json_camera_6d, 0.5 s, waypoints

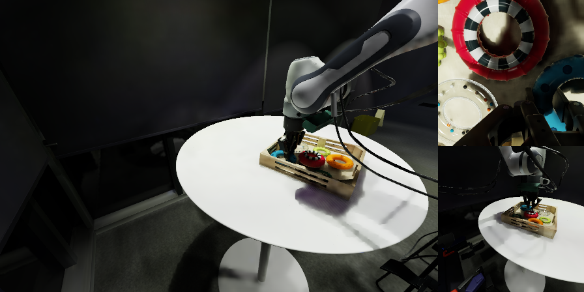R 280 33 705, 5 87 48, -82 31 -47, 28. Camera 403, -4 -88 -48
{"arm": {"position": [0.280, 0.033, 0.705], "rotation": [0.563, 0.375, -0.737, -0.825, 0.310, -0.473], "gripper": 0.028}}

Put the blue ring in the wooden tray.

{"arm": {"position": [0.279, 0.033, 0.704], "rotation": [0.567, 0.370, -0.736, -0.822, 0.302, -0.482], "gripper": 0.000}}
